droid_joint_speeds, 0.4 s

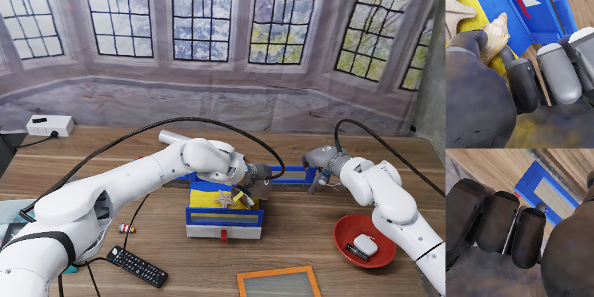R joints -32 -49 -29 -105 -51 -7 43, 644 -235 151, 17 -9 -98, -98 2 -17, 55, tips -55 -128 238, -51 -197 238, -17 -140 136, 2 -141 135, 18 -144 125. L joints -14 16 83 -64 73 -37 -16, 641 -53 93, 57 33 -76, 36 -92 -13, 19, tips -57 150 226, -57 180 226, -28 144 137, -6 148 132, 11 152 128. Camera -40 31 918, 72 -2 -69, 0 -100 3

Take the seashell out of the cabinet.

[0.00, 0.00, 0.00, 0.00, 0.00, 0.00, 0.00, 0.40, 0.000, 0.000, 0.000, 0.000, 0.000, 0.000, 0.000, 0.000, 0.000, 0.000, 0.000, 0.000, 0.000, 0.000, 0.000, -0.08, 0.14, -0.10, -0.22, -0.20, -0.09, -0.24, 0.89, 0.000, 0.000, 0.000, 0.000, 0.000, 0.000, 0.000, 0.000, 0.000, 0.000, 0.000, 0.000, 0.000, 0.000, 0.000]
